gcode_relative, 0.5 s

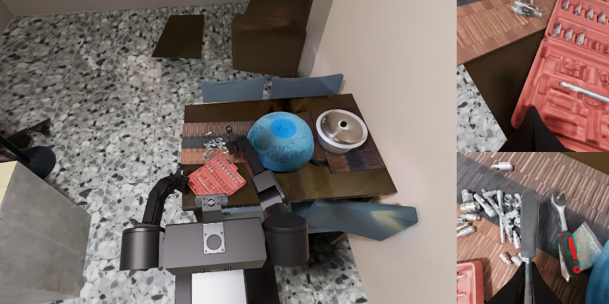R 615 -86 66, 54 26 -80, 45 -89 1, 6. L 447 154 31, 53 -50 -68, -58 -80 13, 0. Camera -176 -41 1226, 54 -2 -84, -7 -100 -2

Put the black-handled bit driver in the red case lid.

T1 G91 G1 X-126.1 Y69.9 Z3.0 A0.2 B0.2 C3.4 S0.0
